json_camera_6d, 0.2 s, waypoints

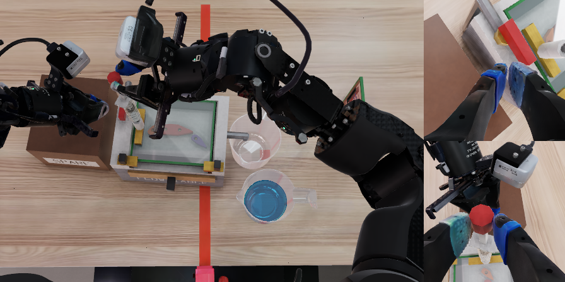R -124 -82 640, -85 1 53, 17 -94 29, 18. L -177 -54 785, 58 -4 81, 72 49 -49, 4. Camera 896, 0 -29 -96
{"right": {"position": [-0.124, -0.082, 0.640], "rotation": [-0.504, -0.331, -0.797, 0.168, -0.943, 0.286], "gripper": 0.018}, "left": {"position": [-0.177, -0.054, 0.785], "rotation": [0.379, -0.871, -0.312, 0.720, 0.489, -0.492], "gripper": 0.004}}

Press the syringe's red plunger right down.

{"right": {"position": [-0.124, -0.082, 0.640], "rotation": [-0.504, -0.331, -0.797, 0.168, -0.943, 0.286], "gripper": 0.000}, "left": {"position": [-0.177, -0.054, 0.785], "rotation": [0.379, -0.871, -0.312, 0.720, 0.489, -0.492], "gripper": 0.004}}
